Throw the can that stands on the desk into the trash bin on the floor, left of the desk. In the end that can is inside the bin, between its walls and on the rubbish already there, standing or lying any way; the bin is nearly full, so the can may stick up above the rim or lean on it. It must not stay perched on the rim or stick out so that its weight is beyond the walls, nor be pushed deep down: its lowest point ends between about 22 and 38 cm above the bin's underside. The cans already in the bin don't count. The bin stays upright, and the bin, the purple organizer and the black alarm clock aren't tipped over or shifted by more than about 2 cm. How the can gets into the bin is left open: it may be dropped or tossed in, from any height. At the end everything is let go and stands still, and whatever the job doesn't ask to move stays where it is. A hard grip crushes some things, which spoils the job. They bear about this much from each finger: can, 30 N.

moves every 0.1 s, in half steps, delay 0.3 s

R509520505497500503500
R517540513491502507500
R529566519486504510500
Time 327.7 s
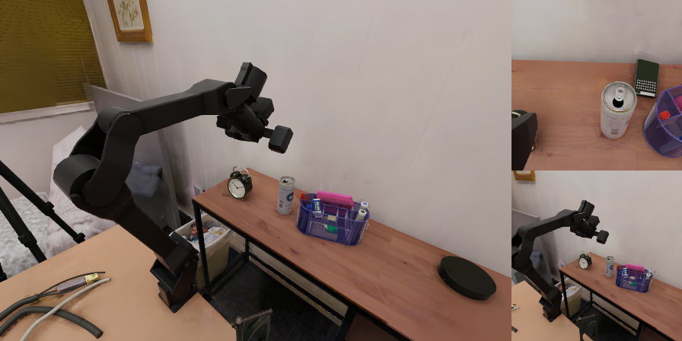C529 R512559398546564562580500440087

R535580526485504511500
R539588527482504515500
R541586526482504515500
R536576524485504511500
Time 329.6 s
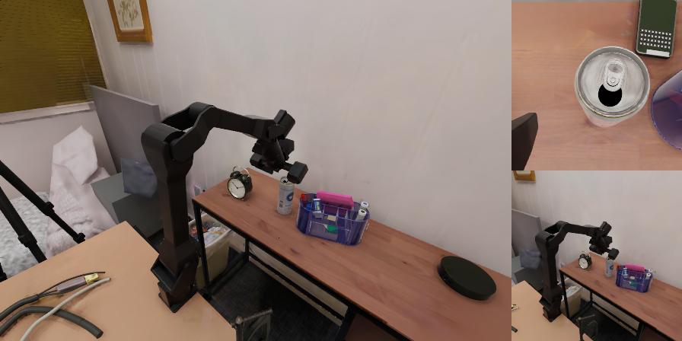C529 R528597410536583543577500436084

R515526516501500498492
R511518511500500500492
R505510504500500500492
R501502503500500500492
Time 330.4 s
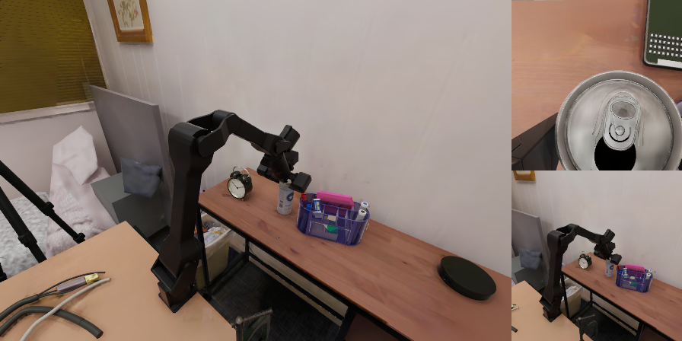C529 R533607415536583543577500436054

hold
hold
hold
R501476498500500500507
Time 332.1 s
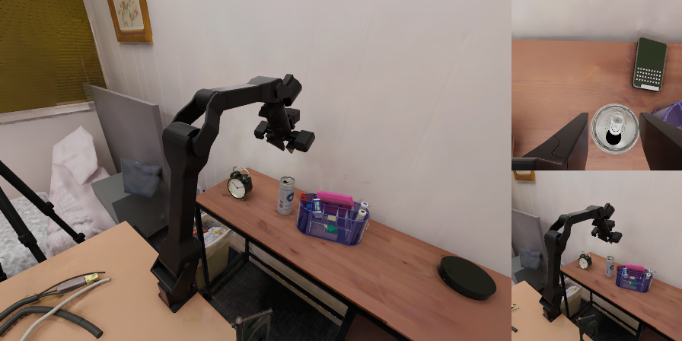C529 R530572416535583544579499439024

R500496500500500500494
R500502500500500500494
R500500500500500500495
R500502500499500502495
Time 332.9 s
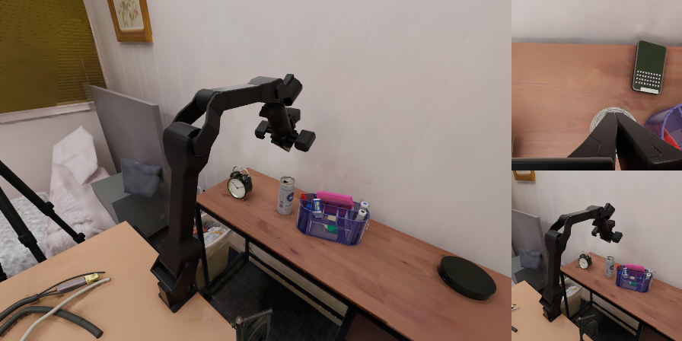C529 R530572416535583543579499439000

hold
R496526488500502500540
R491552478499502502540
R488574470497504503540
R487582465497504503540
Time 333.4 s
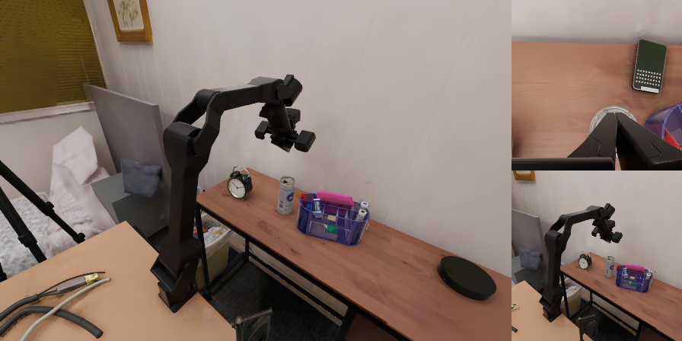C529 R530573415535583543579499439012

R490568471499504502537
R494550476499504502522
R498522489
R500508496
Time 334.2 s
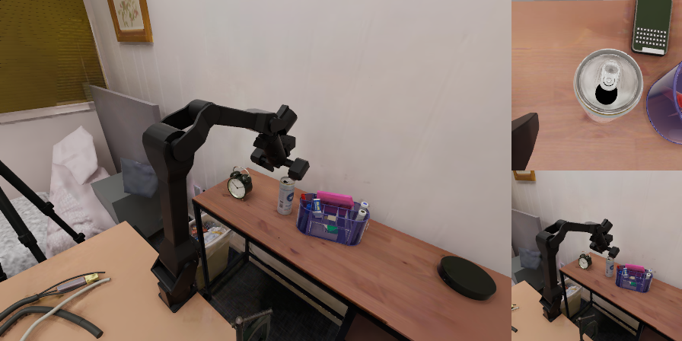C529 R527591408535585541577500436085

R515536518500500500495
R521556523500500500492
R526566529500500500492
R522558525500500500495
R520546520
R512530513497500501492
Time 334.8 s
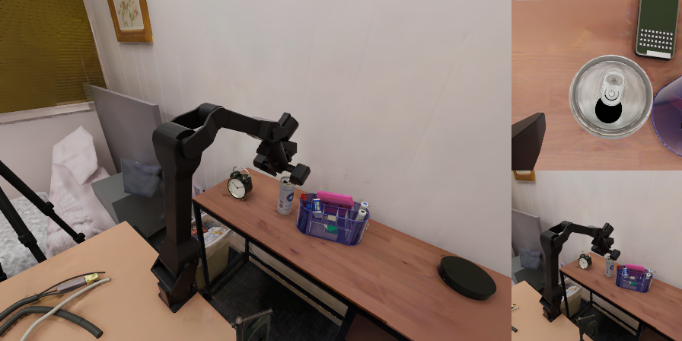C529 R531601412535584541577500436067

R510520508500500500495
R503508503500500500492
R500504500500500500492
R500502500500500500495
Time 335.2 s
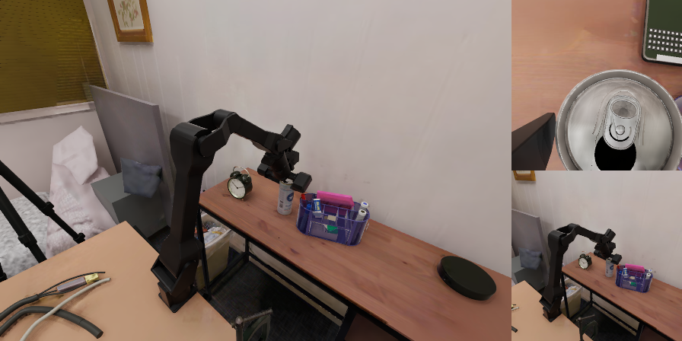C529 R533608415534585541577500436061

R500502500500500500494
R500500500500500500495
R501502498500500500495
R500502500500500500506
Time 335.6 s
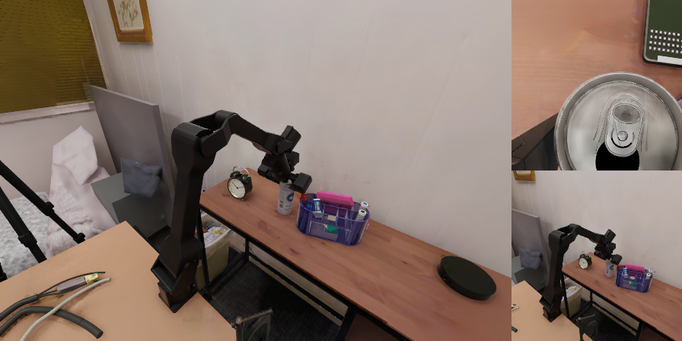C529 R534608415535584541577500436054

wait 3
R498474499
R499448497
R498408495
R497380497
R493368497500498500500
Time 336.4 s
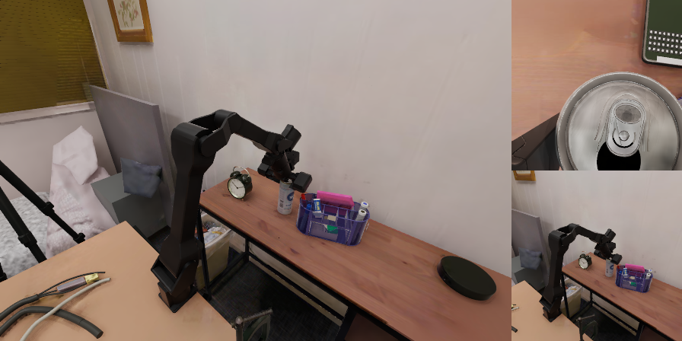C529 R533604415535585541577500436053

R490370498
R463384514499488497500
R438398524497478497500
R408436540498466495500
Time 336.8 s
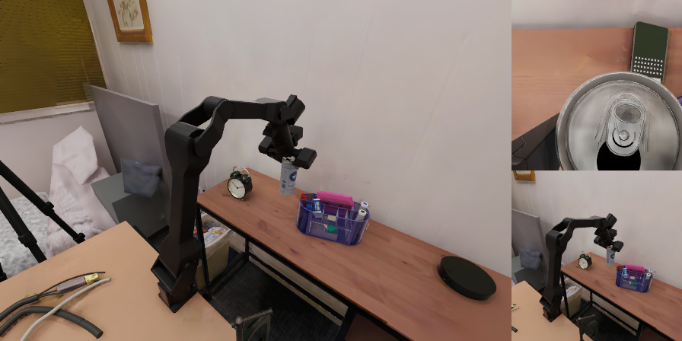C529 R533579415535584541577500436053

R392466549498462493500
R383492555496458492500
R382498554496458492500
R384502553496458492500
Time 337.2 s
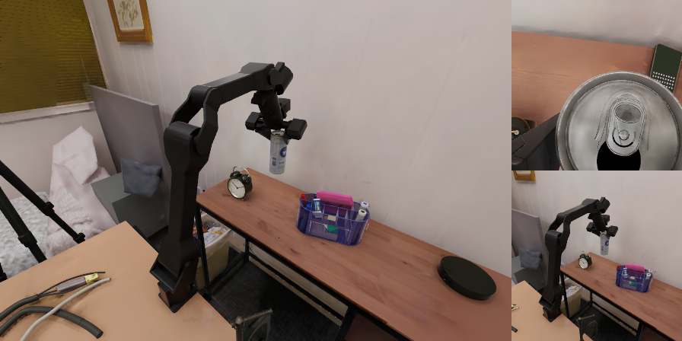C529 R517565422528584546588496453053

R383504555498458493500
R381504556498456493500
R385502555496456492500
R385508555498456489500
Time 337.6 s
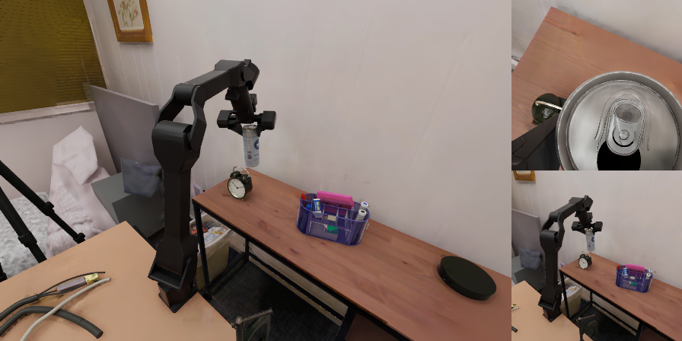C529 R493565433517584551598491481053

R383514555498454489500
R386528553499452485500
R390534553500450483500
R393550552500446478500
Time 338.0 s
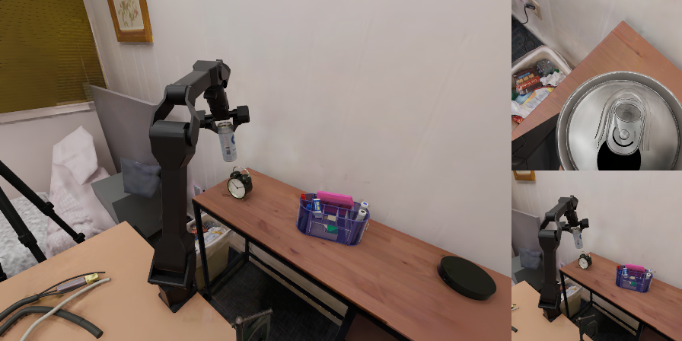C529 R469567445506584554598485513053

R395556553502444477500
R403566549503444475500
R403570547503444475500
R416584543501448475500
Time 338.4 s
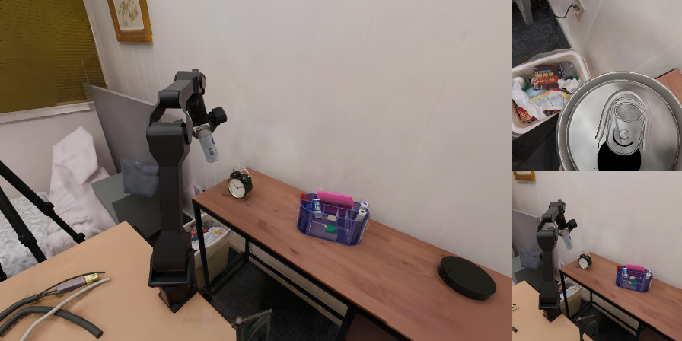C529 R448577455497584554584473548053

R423592540503450475500
R441606533501458479500
R453614527500466483500
R472622517500476487500
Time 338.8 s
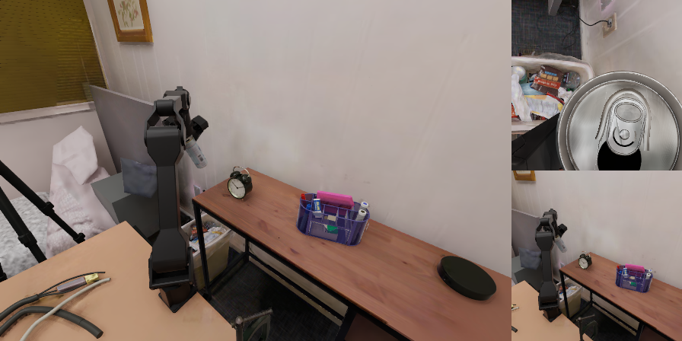C529 R431594463491585552555461574053

R485626511501482492500
R493630508499486491500
R497628507499488491500
R500624506501488492500
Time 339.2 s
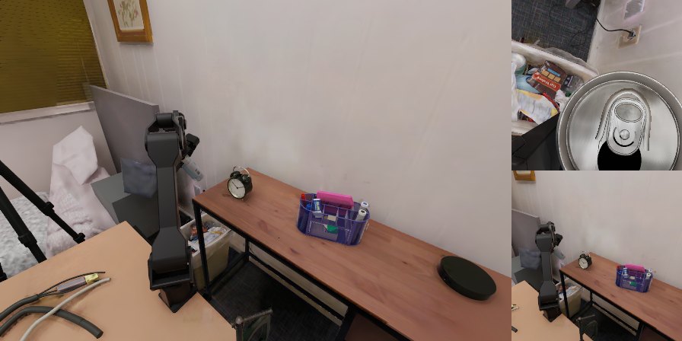C529 R425618467488586550536456582053

R500626506500488494500
R498614506500490496500
R499596504500492496500
R500566504501494496500
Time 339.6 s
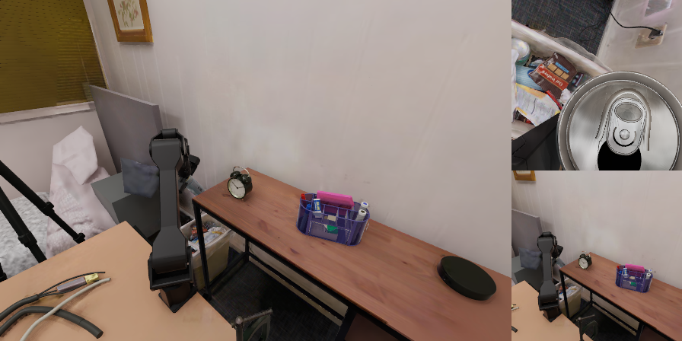C529 R425644467489586549527455585053

R498544506
R499520504
R499506502
hold
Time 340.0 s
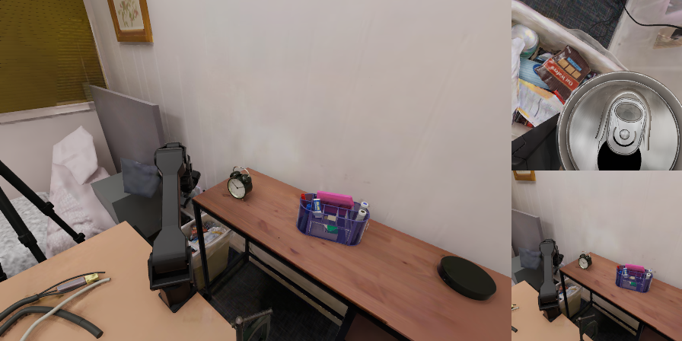C529 R425660467488587548522455587053

hold
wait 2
R500498500500500500534
R500498500500500500534
R502498501500500500522
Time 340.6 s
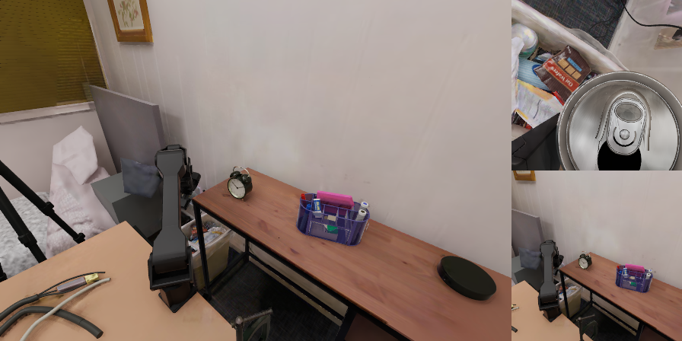C529 R425660467488587548522455586053

hold
hold
hold
hold
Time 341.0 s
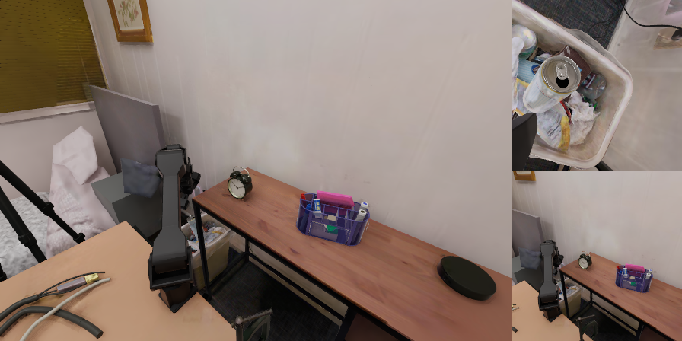C529 R424660468488587549522455586086

hold
R501476498
R502450494
R502416490
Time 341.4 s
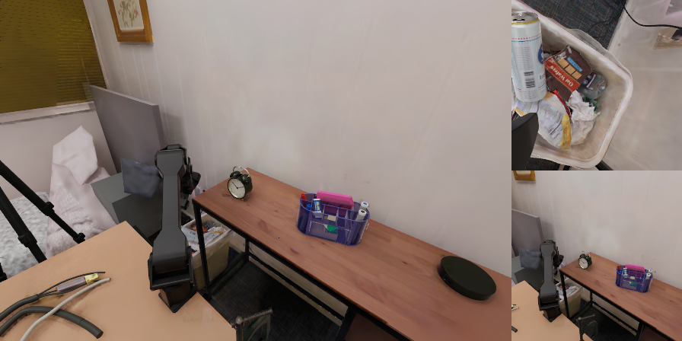C529 R424660468488587548522455586086

R503396486
R502410488
R503426493
R501462496
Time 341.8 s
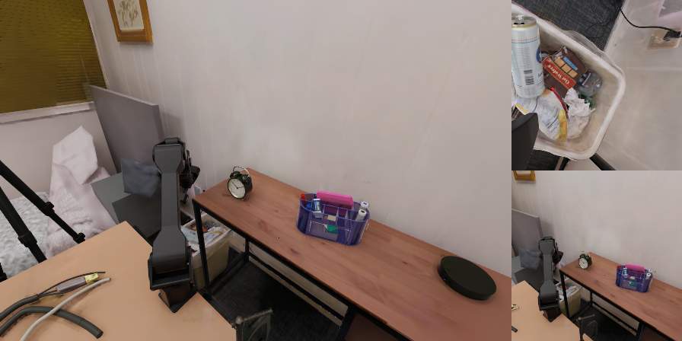C529 R425646466488587548522455587086

R501486498
hold
hold
hold
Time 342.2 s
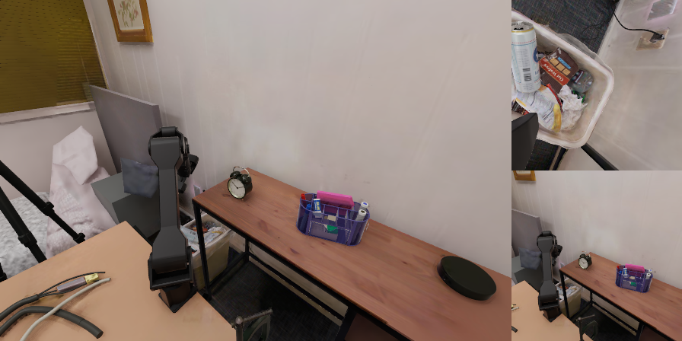C529 R425636465488587548522455586086

hold
hold
hold
hold
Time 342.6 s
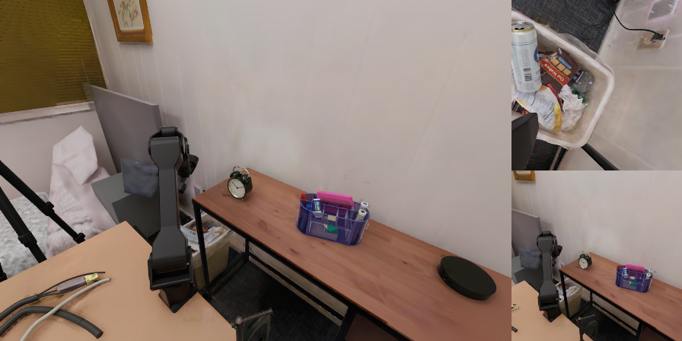C529 R425636465488587548522455587086

hold
hold
hold
hold
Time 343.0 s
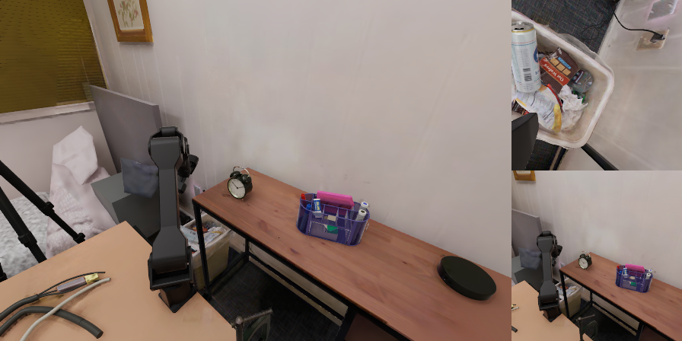C529 R425636465488587548522455586086

hold
hold
hold
hold
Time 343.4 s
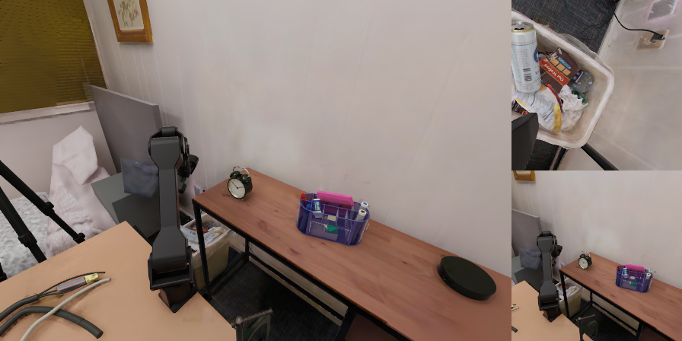C529 R425636465488587548522455586086

done
